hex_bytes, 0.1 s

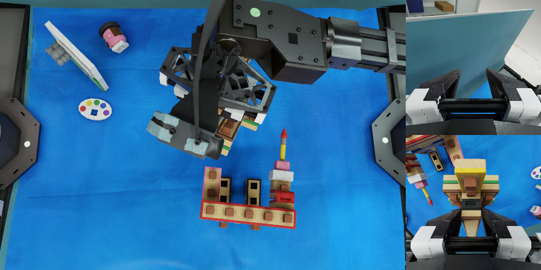R 23 522 170, -2 100 -9, -92 1 39, 31. L -13 350 446, 73 20 66, 69 -25 -68, 47. Camera 770, 1 97 23, 100 -1 0

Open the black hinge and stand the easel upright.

8057FE83F7FD86F805FFF8008008008008008003EE
